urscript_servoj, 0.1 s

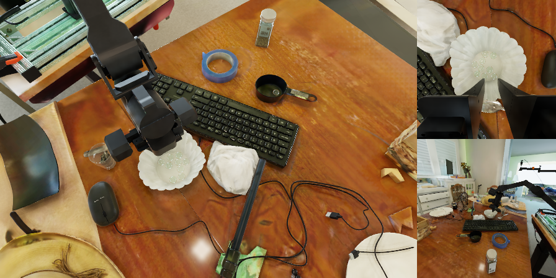R joints -16 146 127 -57 0 0, 525 -149 75, 23 -7 -97, -27 -96 0, 22. Camera 777 -260 621, -31 33 -89, 74 67 -1
servoj([-0.2761, 2.5426, 2.2133, -0.9982, 0.0013, 0.0016])
rq_move(190)

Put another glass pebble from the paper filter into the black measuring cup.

servoj([-0.2773, 2.5795, 2.2235, -0.9709, 0.0025, 0.0044])
rq_move(192)
